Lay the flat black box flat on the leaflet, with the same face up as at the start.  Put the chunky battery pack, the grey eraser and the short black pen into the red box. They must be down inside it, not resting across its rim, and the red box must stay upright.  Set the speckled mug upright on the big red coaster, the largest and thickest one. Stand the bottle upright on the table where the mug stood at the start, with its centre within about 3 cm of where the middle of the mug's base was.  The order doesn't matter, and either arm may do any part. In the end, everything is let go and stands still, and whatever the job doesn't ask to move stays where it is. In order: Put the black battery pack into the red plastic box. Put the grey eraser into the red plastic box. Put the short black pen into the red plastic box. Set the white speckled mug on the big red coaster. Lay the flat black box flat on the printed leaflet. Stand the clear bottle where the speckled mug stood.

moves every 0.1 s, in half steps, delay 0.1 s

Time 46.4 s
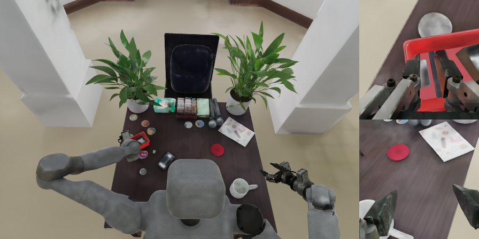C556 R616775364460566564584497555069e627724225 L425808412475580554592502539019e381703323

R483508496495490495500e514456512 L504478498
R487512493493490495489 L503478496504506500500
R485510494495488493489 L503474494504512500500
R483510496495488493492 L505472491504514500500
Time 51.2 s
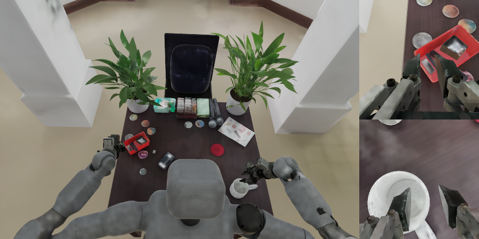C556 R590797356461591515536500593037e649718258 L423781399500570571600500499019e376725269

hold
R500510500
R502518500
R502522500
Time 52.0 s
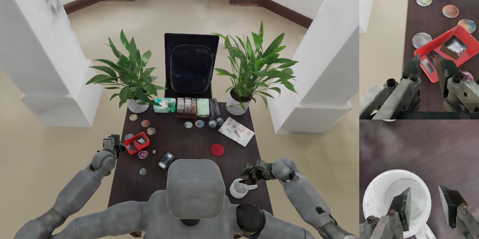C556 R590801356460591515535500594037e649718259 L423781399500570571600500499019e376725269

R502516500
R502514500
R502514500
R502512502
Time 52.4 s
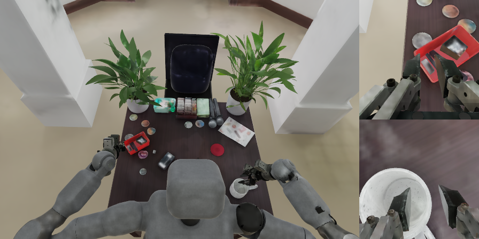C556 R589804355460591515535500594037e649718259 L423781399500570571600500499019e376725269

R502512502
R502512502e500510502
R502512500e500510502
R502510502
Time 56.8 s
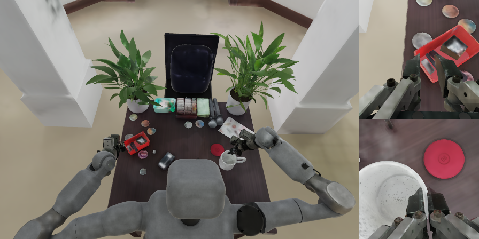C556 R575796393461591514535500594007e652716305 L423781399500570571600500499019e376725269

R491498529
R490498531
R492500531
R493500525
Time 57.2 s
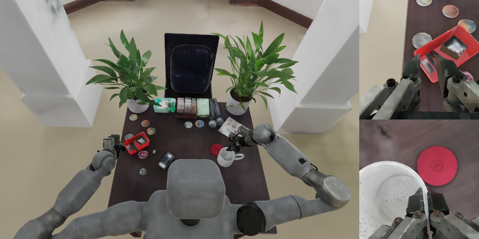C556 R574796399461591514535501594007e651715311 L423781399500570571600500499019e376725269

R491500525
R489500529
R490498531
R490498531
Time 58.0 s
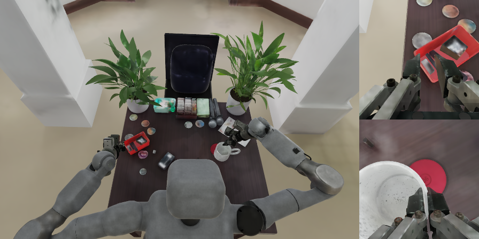C556 R570797408461591514535501594007e647712321 L423781399500570571600500499019e376725269

R492500533
R493502527
R493504523
R493504523e485476522
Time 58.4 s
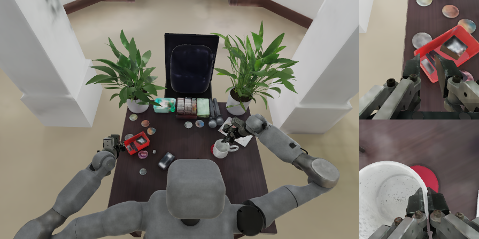C556 R569799413461591514535501594007e645710326 L423781399500570571600500499019e376725269

R491504525e485472524
R497504525
R497502523
R494502519
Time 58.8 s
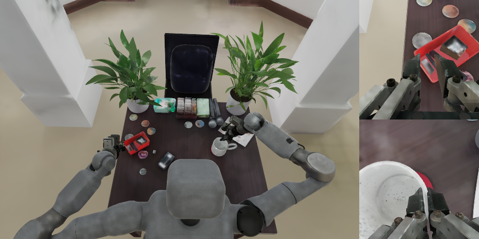C556 R567800417461591514535500594007e642707331 L423781399500570571600500499019e376725269

R496502515e488480514
R497504510e489476511
R503506508
R503508506
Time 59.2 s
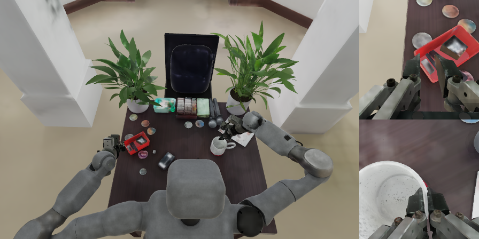C556 R566802419461591514535501594007e640704333 L423781399500570571600500499019e376725269

R500506504
R500508504e493482505
R498508504e491478507
R503506506
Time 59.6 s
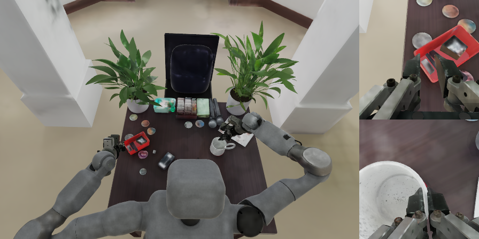C556 R566804419461591514535501594007e640704334 L423781399500570571600500499019e376725269

R503504506
R501504506
R498506504e493484507
R498508502e491480507
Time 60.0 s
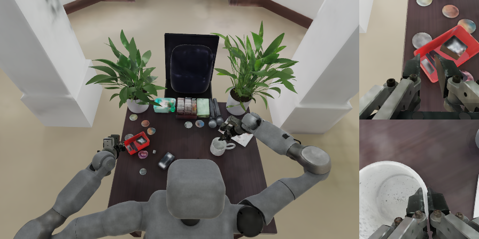C556 R566806419461591514535501593007e638702335 L423781399500570571600500499019e376725269

R502506504
R503504506
R501500506
hold
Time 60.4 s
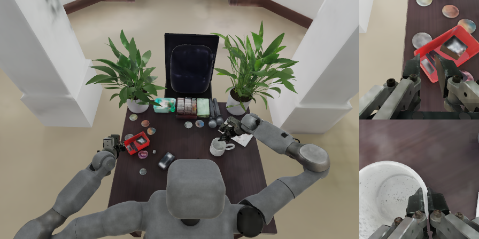C556 R566807420461591514535500594007e637700336 L423781399500570571600500499019e376725269

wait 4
R500498500502498500524
R500496500502498500524
R498468498500494500523
R497442494500490500510
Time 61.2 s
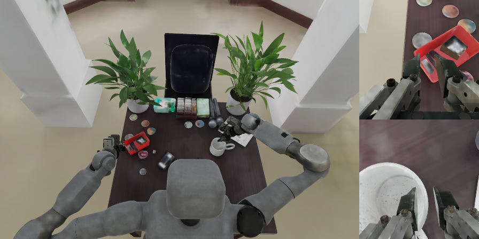C556 R565805420461591514534500594026e637699336 L423781399500570571600500499019e376725269

R479428494502480500510e484454500
R460432487502470500508e475450511
R462458486502474498512
R473480491502484498508
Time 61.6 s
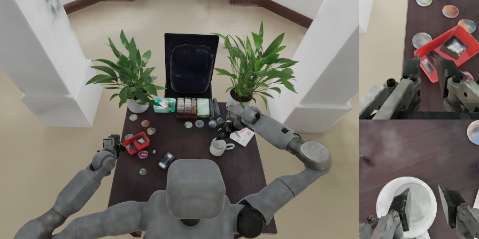C556 R560793418458591509519500598038e635693337 L423781399500570571600500499019e376725269

R476492489500488498505
R472492487500488500500
R474492487500488500500
R474496487500488500507
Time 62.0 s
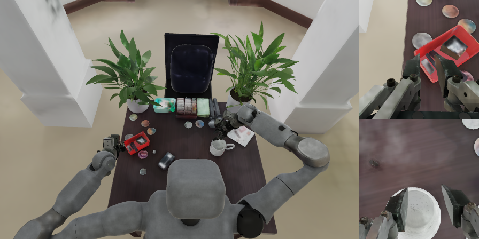C556 R554791416458591505510499599044e632690339 L423781399500570571600500499019e376725269

R472498487500486500507
R470498485500486498505e482486514
R472500485500488498500e482486514
R474500485500488498500
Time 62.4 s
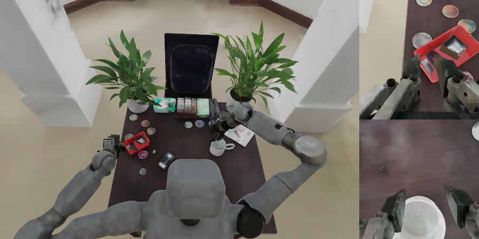C556 R549789414458591502502499600050e629689341 L423781399500570571600500499019e376725269

R476504485500488500506
R474504485500486500506
R472506483498486500505
R470506485498488498500
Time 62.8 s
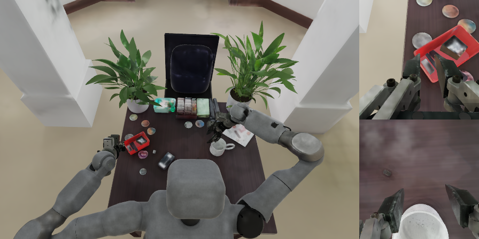C556 R544789412458591499495499600055e627688343 L423781399500570571600500499019e376725269

R474504489500490498500
R474504487500488500506
R474506485500486500506
R474508483500486498505
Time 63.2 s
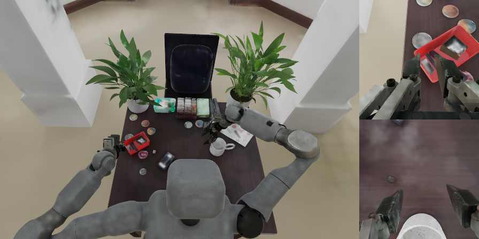C556 R538790409458591495486499599060e623687347 L423781399500570571600500499019e376725269

R472508485500488498500
R474508487500488500500
R474508485500488500506
R474508485498488500506
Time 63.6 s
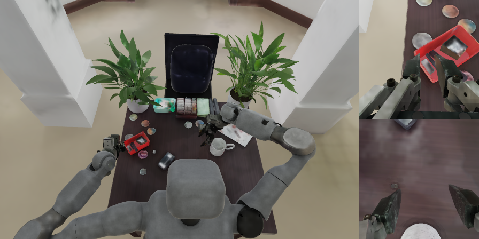C556 R533791407459591493479498598063e620687349 L423781399500570571600500499019e376725269

R472508485498486500505
R474510487500486498500
R476508489500488498500
R474508487500488500506
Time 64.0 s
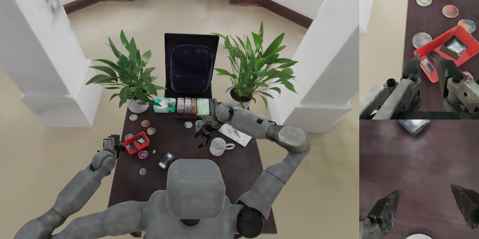C556 R527792405460591489470499595067e616687353 L423781399500570571600500499019e376725269

R474510487500488500506
R474510487500488500505
R472510487500488498500
R476510489500488498500
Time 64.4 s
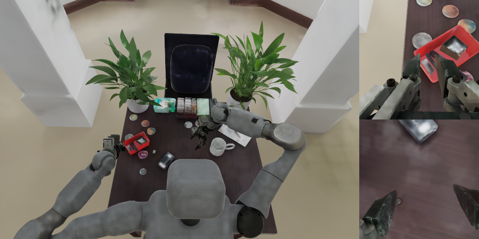C556 R522793403461591486463498593073e613687355 L423781399500570571600500499019e376725269

R474510487500488500506e484512516
R476510489500488500506e486514516
R472510485498486500505
R472510487500486500500
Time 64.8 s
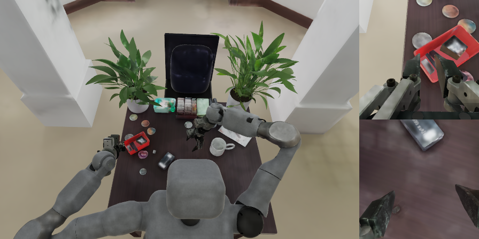C556 R518794401462591483456498590078e610688358 L423781399500570571600500499019e376725269

R476512489500488500500
R476512489500490498500
R476512489500488498500
R474510487500486500500
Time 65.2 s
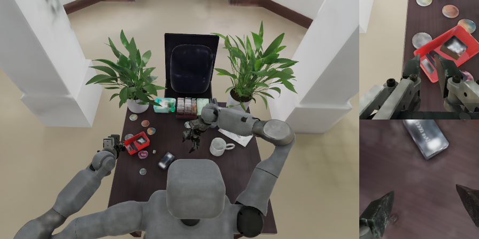C556 R512796399464591480448498585079e605689361 L423781399500570571600500499019e376725269

R474512487500488500500
R476512487500490498500
R476512487500488498500
R474512489500486500500
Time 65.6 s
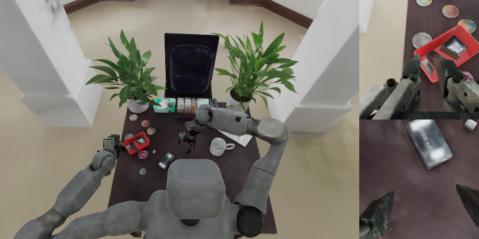C556 R507798397466591478442498581079e600690364 L423781399500570571600500499019e376725269

R474512489500486500500
R474512487500488500500
R476512487500490500500
R476512489500488500500
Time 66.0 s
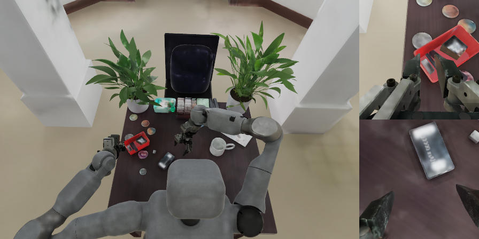C556 R502800394467591475435498576079e595691366 L423781399500570571600500499019e376725269

R476514489500488498500
R474514489500488498500
R474514487500486500500e480526515
R476512489500488500500e486528514
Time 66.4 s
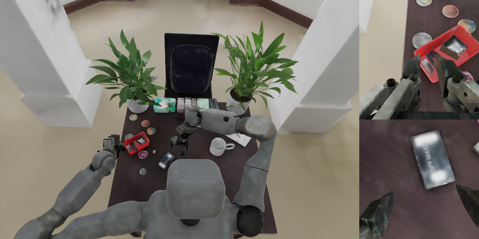C556 R497802393470592473429498570079e590693369 L423781399500570571600500499019e376725269

R474512487498490500500
R476512489498488500500
R478512488500488500500
R483512490500490500500
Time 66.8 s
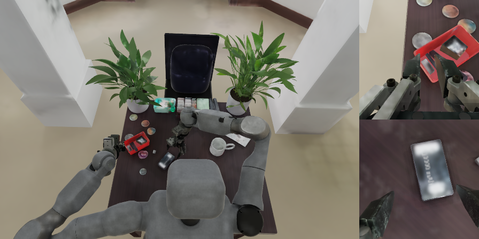C556 R492804391472591470424498565079e586697371 L423781399500570571600500499019e376725269

R483510490500492500500e489526509
R485510494500492498500e493530509
R485508492
R487508493
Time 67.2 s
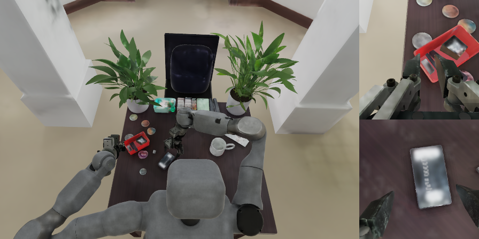C556 R489805389474591469421498561079e583700372 L423781399500570571600500499019e376725269

R491508495500498500500
R491508495
R491508495e498522504
R491508495500498500500e501526506
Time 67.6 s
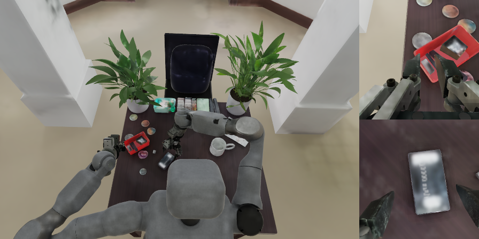C556 R487806389474592469420498560079e582702373 L423781399500570571600500499019e376725269

R491508493
R494508497
R494508497500498500500
R492508497
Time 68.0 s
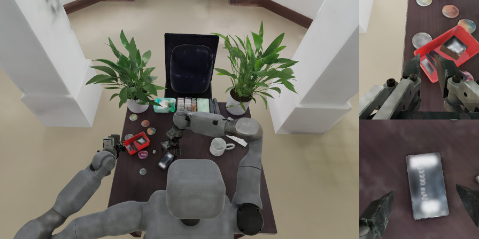C556 R486807388474591469420498560079e582705374 L423781399500570571600500499019e376725269

R492508497
R491508495500498500500e497522504
R491508495e498526504
R491506493498498500500
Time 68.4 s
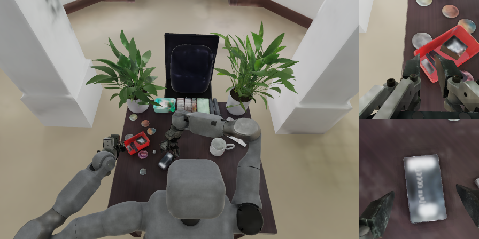C556 R484808387474591468419497559079e581706374 L423781399500570571600500499019e376725269

R496506497
R498504498
hold
hold
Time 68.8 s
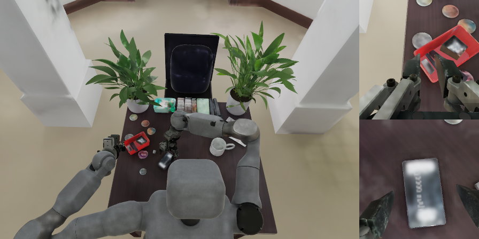C556 R483809387474591468419498559079e580708374 L423781399500570571600500499019e376725269

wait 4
R502508500
R502516500
R502520500
R502520500
R502514500
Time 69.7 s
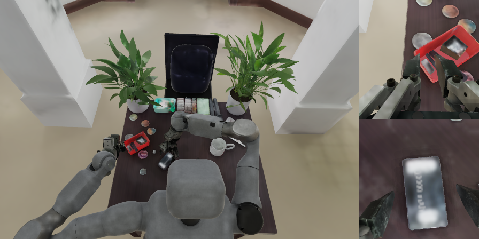C556 R483812387474591468419498558079e580710375 L423781399500570571600500499019e376725269

R502512500e504522502
R500512500e506524501
R498512498
R500512500
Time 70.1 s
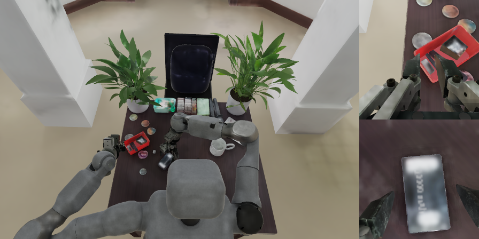C556 R483814386475591468419498558079e581713375 L423781399500570571600500499019e376725269

R502510502
R502510502
R502512502
R502514502e504520500
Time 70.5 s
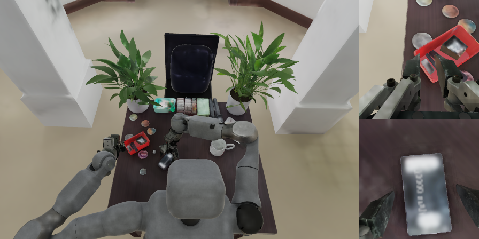C556 R483816387474591468419498558079e581715375 L423781399500570571600500499019e376725269

R500514502e504522500
R500510498
R502510502
R502510502
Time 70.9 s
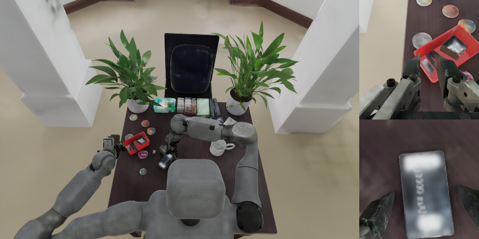C556 R483818386475591468419498558079e581717375 L423781399500570571600500499019e376725269

R500510502
R500506502500500500460
R502504502500500500460
R502502500502500500460e504510500
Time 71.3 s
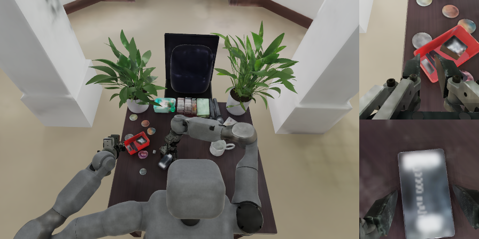C556 R483819387474591468419498558056e581718375 L423781399500570571600500499019e376725269

R502502500502500500460e504510500
R502502500500500500460
R502504500500500498460
hold
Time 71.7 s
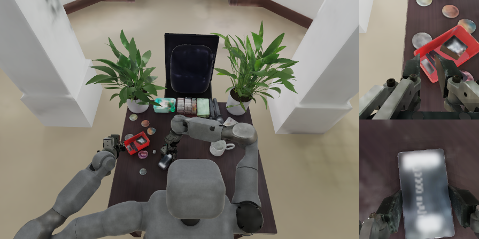C556 R483819387474591468419498558056e581719375 L423781399500570571600500499019e376725269

hold
R504470502500504500490
R506440503500508500490
R522406515502520502490
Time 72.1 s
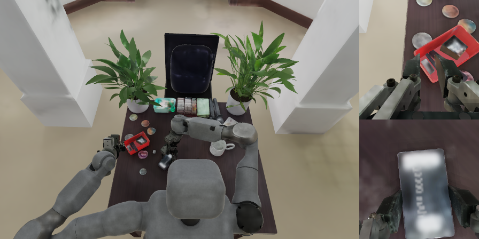C556 R485815386475591468421499561056e584716374 L423781399500570571600500499019e376725269

R536394528502528502490
R548412534502526502490
R550434532502522502490
R541460523502516502490
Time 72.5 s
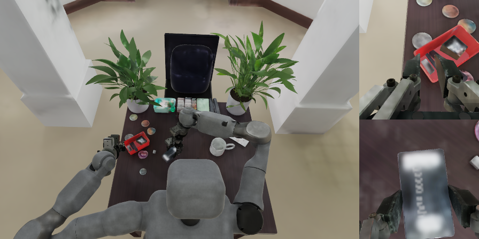C556 R492801391470591473432499573056e594709371 L423781399500570571600500499019e376725269

R530472517502510502490
R522478512500508502490
R520478514500508502490
R520480514502508500490e517478490
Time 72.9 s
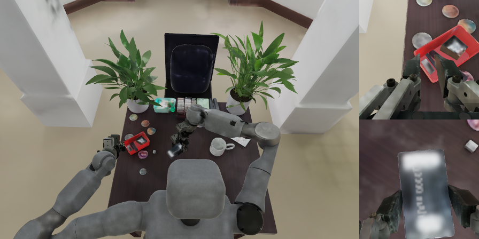C556 R499796395467591476438498579056e601707368 L423781399500570571600500499019e376725269

R520482514502508500490e517478488
R524484515502508500490
R526486517500508502490
R524486515500508502490
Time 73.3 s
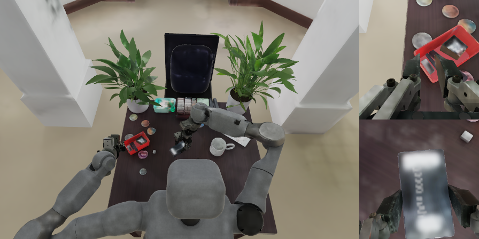C556 R504794397466591478443498582056e605704366 L423781399500570571600500499019e376725269

R522486513500508500490
R522486513502508500490
R524488513502508500490
R526488515502508502490
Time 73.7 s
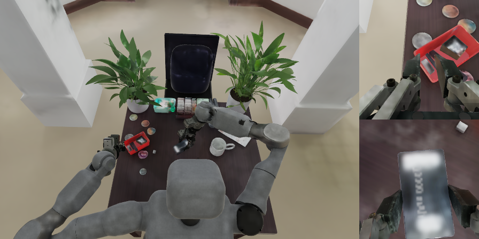C556 R508793400465592480448498585056e608704364 L423781399500570571600500499019e376725269

R526488517500508502490
R522488515500508500490e515484488
R522490515500508500490e513482488
R524488519502508500490
